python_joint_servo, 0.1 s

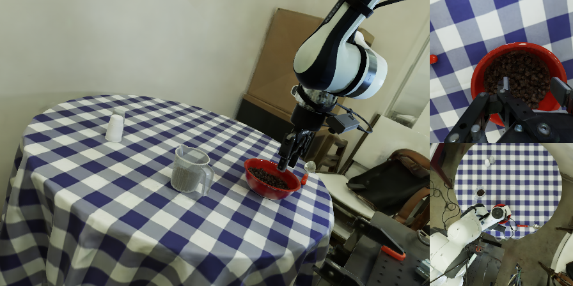R joints -7 23 -14 -143 18 164 -37, 414 -192 98, -2 0 -100, 1 100 0, 55. Camera 201 504 375, 50 -78 -37, -74 -61 29
arm.servo_j([-0.127, 0.403, -0.247, -2.494, 0.314, 2.864, -0.649])
arm.gripper.move(0.055)

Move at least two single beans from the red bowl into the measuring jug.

arm.servo_j([-0.166, 0.428, -0.218, -2.470, 0.337, 2.882, -0.688])
